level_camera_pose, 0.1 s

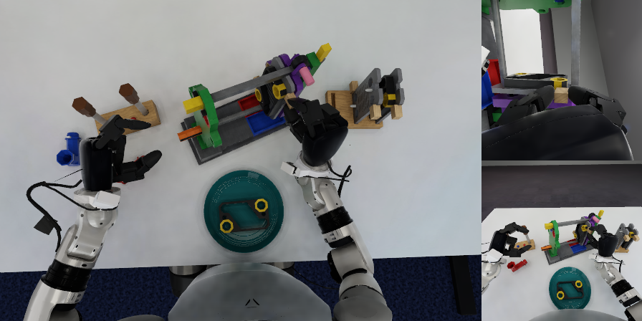R 102 533 218, -55 5 83, 10 -99 13, 17, tips -12 69 124, -12 95 121, -48 41 56. L -152 500 137, 83 29 47, -19 -65 74, 44, tips 11 50 125, 12 103 132, 47 35 55. Camera 692, 1 98 20, 100 -1 0
R526633305445505583510401513017t500500500i500500500m500500500 L462625284583529547481435574044t500500500i500500500m500500500

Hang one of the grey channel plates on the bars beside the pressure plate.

R526633305446506584506401511000 L462625284583529547481435574050
